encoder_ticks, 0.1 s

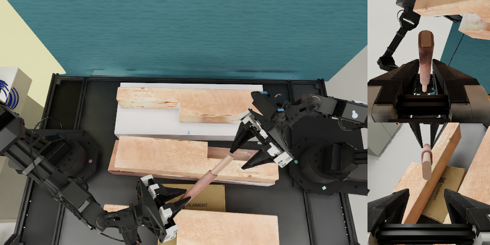R joints -11 -26 28 58 58 -51, -46 -103 326, -54 70 -46, 84 43 -34, 48. L joints -38 -3 21 69 55 66, -138 31 273, 33 -83 -45, 81 50 -32, 17. Camera -182 29 915, 35 1 -94, 2 -100 0
1924,1749,2369,2711,2710,1473,48,1612,2010,2288,2829,2676,2804,17

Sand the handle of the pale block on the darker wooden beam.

1955,1795,2323,2714,2690,1479,48,1613,2010,2288,2829,2676,2804,0
